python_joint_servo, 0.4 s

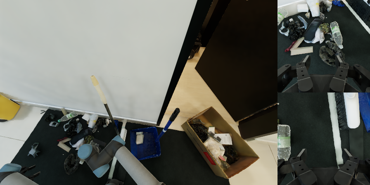R joints -121 -66 82 -107 -93 68, 233 371 219, 4 -2 -100, -16 -99 1, 76. L joints -96 -80 91 -87 -124 113, 54 757 305, 53 -26 -81, -42 -91 1, 55. Camera 214 42 1198, 54 12 -83, 18 -98 -3
right.servo_j([-2.118, -1.149, 1.432, -1.862, -1.615, 1.191])
right.gripper.move(0.076)
left.servo_j([-1.672, -1.389, 1.586, -1.524, -2.159, 1.980])
left.gripper.move(0.055)

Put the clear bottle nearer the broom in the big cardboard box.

right.servo_j([-2.049, -0.804, 0.983, -1.746, -1.583, 1.311])
left.servo_j([-1.568, -1.121, 1.233, -1.441, -2.121, 2.001])
